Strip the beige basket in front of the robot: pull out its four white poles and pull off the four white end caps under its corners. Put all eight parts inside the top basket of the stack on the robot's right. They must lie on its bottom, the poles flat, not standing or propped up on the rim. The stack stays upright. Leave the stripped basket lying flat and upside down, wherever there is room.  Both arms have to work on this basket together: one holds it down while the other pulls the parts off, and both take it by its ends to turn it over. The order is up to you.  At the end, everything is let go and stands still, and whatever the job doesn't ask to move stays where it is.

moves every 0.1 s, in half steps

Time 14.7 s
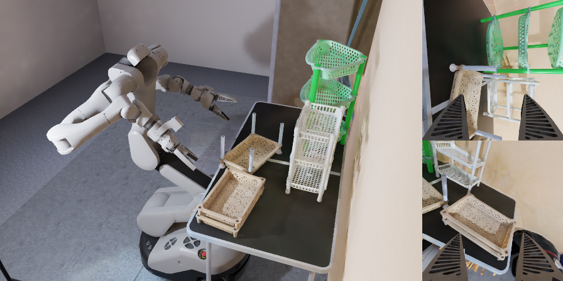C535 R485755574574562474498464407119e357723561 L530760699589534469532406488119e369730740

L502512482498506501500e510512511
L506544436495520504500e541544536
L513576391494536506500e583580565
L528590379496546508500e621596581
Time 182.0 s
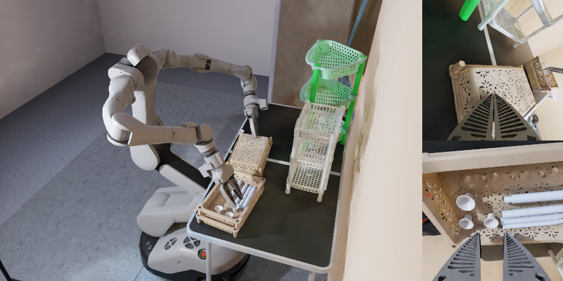C535 R529791553548583471551500586048e415700542 L560800693506561421456431443000e485712776

R526490542499482498500e513498502 L497520514
R547480583497462497500e533494503 L497520514
R560474625493444498500e550492507 L497520514
R558474658491432499500e564490511 L497518514
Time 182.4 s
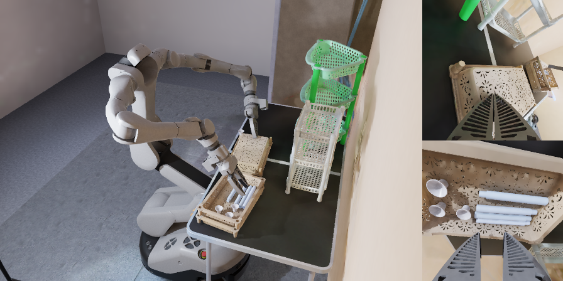C535 R539787571556581484525502597048e421698543 L560800693506561421456431443000e485712776

R543478682488424502500e575490518 L497520514
R517486692486420507500e580488522 L496520512
R489494687484418510500e582488527 L497520514
R466502670481420511500e578490533 L497518514
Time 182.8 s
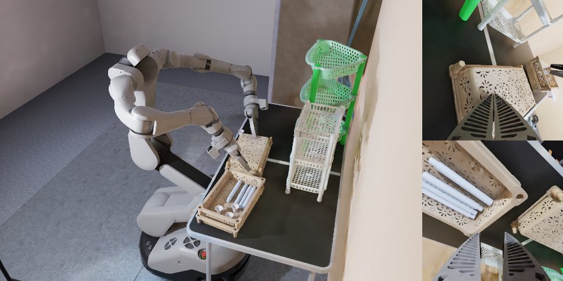C535 R543783604556582506477509597048e435696546 L560800693506561421456431443000e485712776

R450506642480426514500e575490537 L497520514
R439510614478434515500e570490540 L496520512
R440510581477446513500e561492539 L497520514
R448508557479456512500e552494537 L497520514
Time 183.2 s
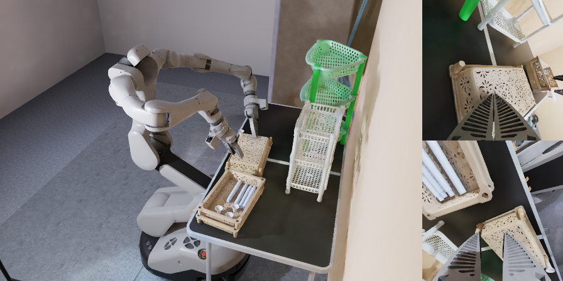C535 R532784629542589517433518572048e449694554 L560800693506561421456431443000e485712776

R460506536484468510500e538496529 L497520514
R475506518489480506500e521500518 L497518514
R489504504494492502500e509502507 L497520514
R497502499 L497520514
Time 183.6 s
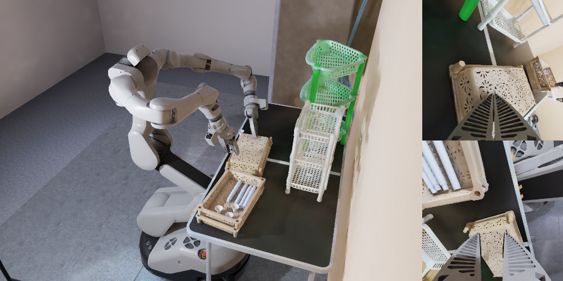C535 R528784633537591517424519563048e453693557 L560800693506561421456431443000e485712776

R499502496 L497520514
R499502496 L497520514
R499502496 L497520514
R499502496 L497520514
L497520514
L497518514
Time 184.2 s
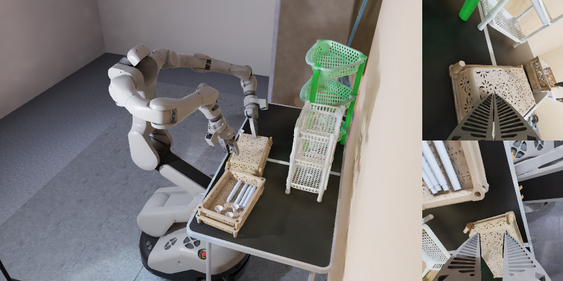C535 R527784632537592516424519563048e454694558 L560800693506561421456431443000e485712776

L497520514
L496520512
L497520514
L497518514
L497520514
L497520514
R510504516502498499500e507504508 L497520514
R534516558508496499500e529516528 L497520514
R559530621519490499500e552534556 L497520514
R575540683530484500500e567550584 L497520514
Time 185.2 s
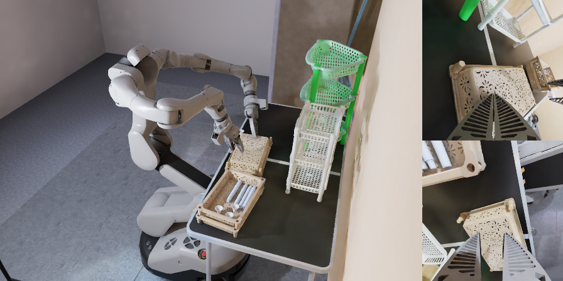C535 R536788647537590525422515560048e460698565 L560800693506561421456431443000e485712776

R570544726534478500500e571562608 L497520514
R549540752534472500500e566570627 L497518514
R524532757532468501500e551570635 L497520514
R497524737530470500500e531564627 L496520512
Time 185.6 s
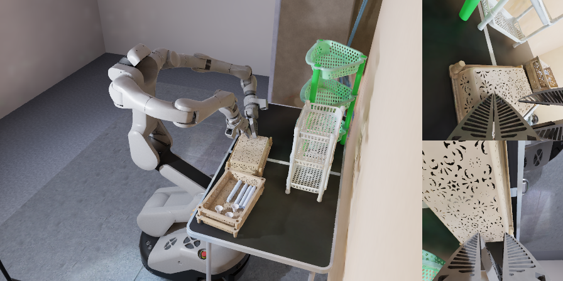C535 R546795692530582549412504547048e471710587 L560800693506561421456431443000e485712776

R483514692523474500500e516550603 L497520514
R479506625515482501500e508530567 L497518514
R489500557506492500500e502512529 L497520514
R496498518 L497520514
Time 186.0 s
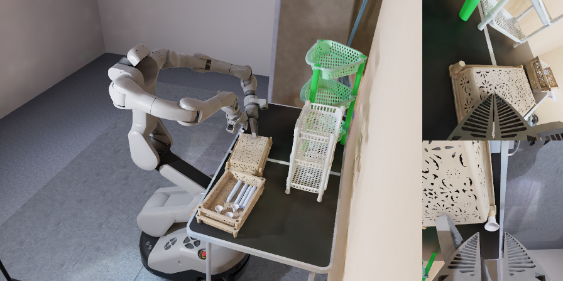C535 R543797713524577559408500538048e473716600 L560800693506561421456431443000e485712776

R499498504 L497520514
R501498504 L496520512
R501498504 L497520514
R503498503 L497518514
R503498501 L497520514
L497520514
L497520514
L496520512
L497518514
L497518514
L496520512
L497520514
R500512500 L497520514
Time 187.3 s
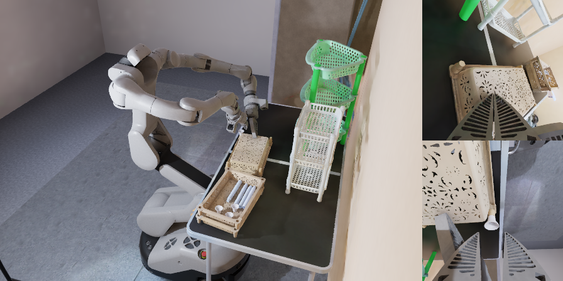C535 R544797713525577559408501538048e473716600 L560800693506561421456431443000e485712776

R500524500 L497520514
R497532499 L497520514
R496532501 L497520514
R498530501 L497518514
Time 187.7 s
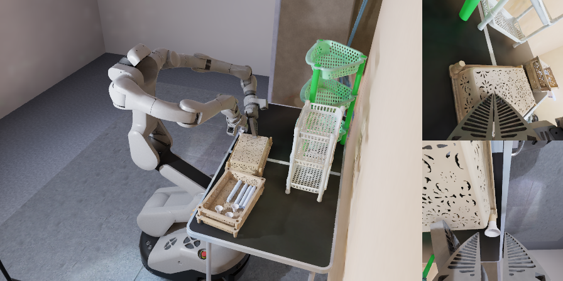C535 R544802713525577559408501538048e472718601 L560800693506561421456431443000e485712776

R498520501 L496520512
R496508501501500502495 L496520512
R496504501500500500495 L497518514
R498504501500500500490 L497518514
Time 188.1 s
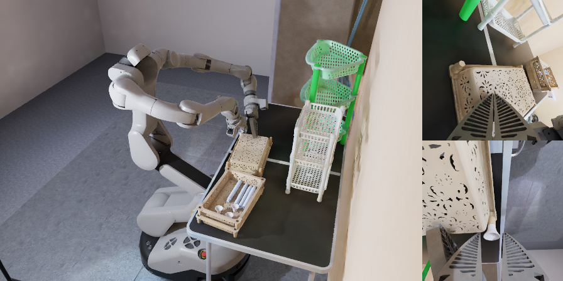C535 R544803714525577559408500538043e472719601 L560800693506561421456431443000e485712776

R500502500500500500490 L497520514
R499504498500500500490 L496520512
R499502498500500500490 L496520512
R497502499500500500490 L497520514
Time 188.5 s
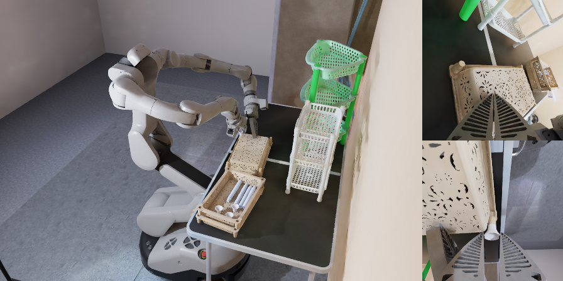C535 R544803714525576560408501538030e472719601 L560800693506561421456431443000e485712776

R497502499500500500490 L497518514
R497502499500500500495 L497518514
R497502499500500500495 L497520514
R497490499498500501495 L496520512
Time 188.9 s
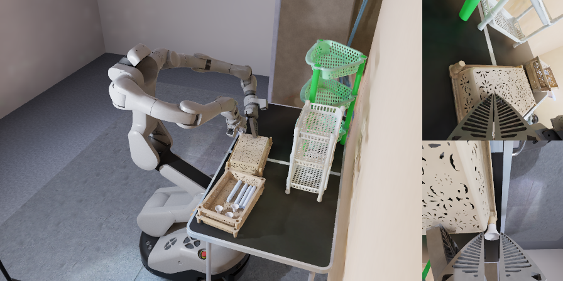C535 R544803714525576560408501538029e472719601 L560800693506561421456431443000e485712776

R500478500499500503505 L496520512
R499468498 L497520514
R501460502 L497520514
R501462502 L497520514
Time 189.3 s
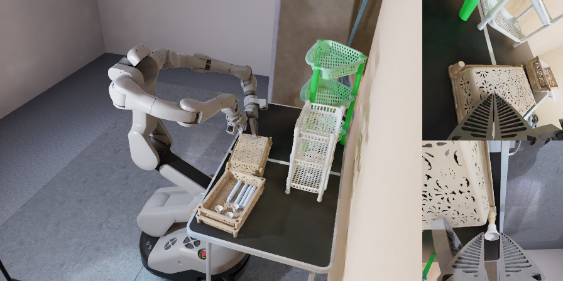C535 R543799714524577559407500538030e472717600 L560800693506561421456431443000e485712776

R503464501 L497520514
R506464498 L497520514
R505470496 L497520514
R505482496 L497520514
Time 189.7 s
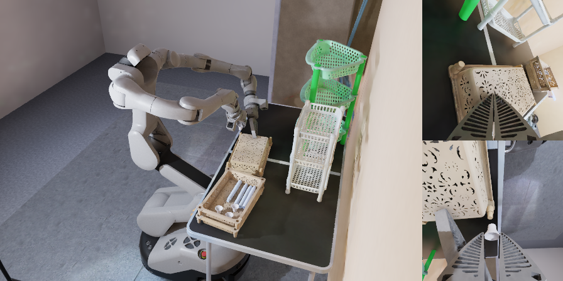C535 R543794714524577560407499538030e473714600 L560800693506561421456431443000e485712776

R508492497 L497520514
R506494498 L497520514
R506494498 L497520514
R504494501 L497520514
R504492501 L497520514
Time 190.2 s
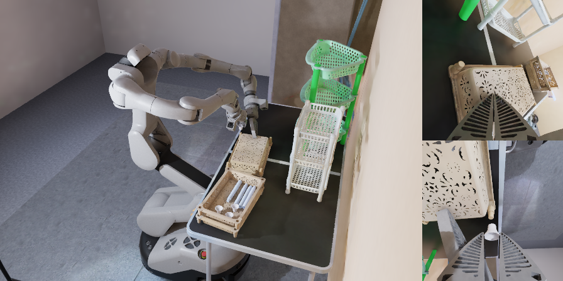C535 R543793714524577559407500538030e473714600 L560800693506561421456431443000e485712776

R504494499 L497520514
L497520514
L497520514
L497520514
L497518514
L497520514
L497520514
R495498493497498499500e500494494 L497520514
R488494472491494499500e504472482 L497520514
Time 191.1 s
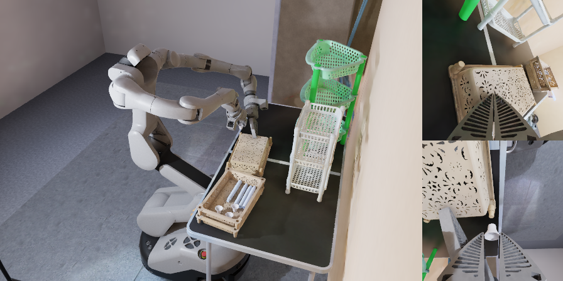C535 R543792713524578559407501537030e474711598 L560800693506561421456431443000e485712776

R476492441483488500500e509440467 L497520514
R467486403475486501500e510410456 L497520514
R464476371468486501500e504386447 L497520514
R460468344463488503500e495368446 L497520514
